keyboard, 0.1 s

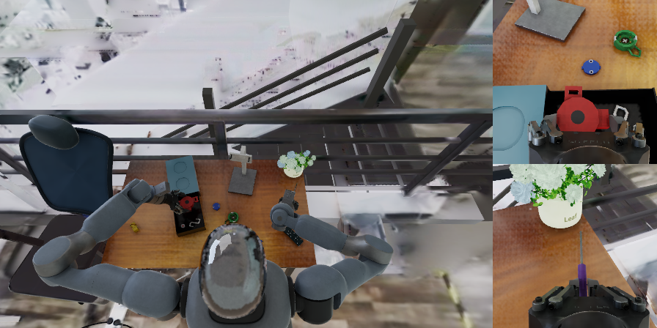R 211 1211 580, 28 76 59, 92 -4 -38, 12. L -304 1192 550, 48 85 20, 26 8 -96, 75. Camera 1268, -1 84 55, 100 1 0

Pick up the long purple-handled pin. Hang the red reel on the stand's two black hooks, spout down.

R> a2 r5 s1 q3 l2 x12 L> d11 r7 w2 i4 e1 x41
